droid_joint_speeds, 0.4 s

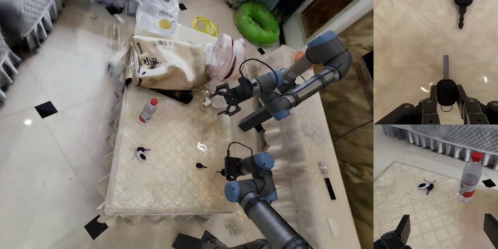R joints -21 -115 -95 -6 81 5, 449 102 294, 43 70 -57, 85 -53 0, 87. L joints -138 -89 -136 -46 90 -79, 152 205 60, 0 0 -100, 51 -86 0, 25. Camera 542 692 957, -6 -53 -84, -77 -52 38

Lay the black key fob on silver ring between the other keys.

[0.00, 0.00, 0.00, 0.00, 0.00, 0.00, 0.00, 0.62, -0.07, 0.13, -0.06, 0.00, 0.63, 1.00]
